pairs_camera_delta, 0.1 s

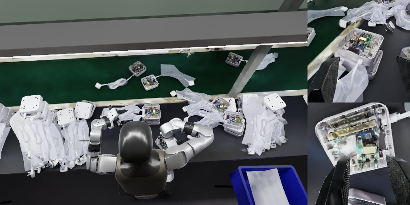R 69 211 1024, 2 49 87, -89 40 -21, 37. L -135 70 1000, 85 -27 45, 47 76 -44, 60. Camera 1075, -1 -50 -87

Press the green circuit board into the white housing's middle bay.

R: position x=-4 y=+5 z=+10 rotation rx=-1.2 ry=-0.4 rz=-0.4 grip=-1 | L: rotation rx=+0.1 ry=+0.0 rz=+0.0 grip=+1
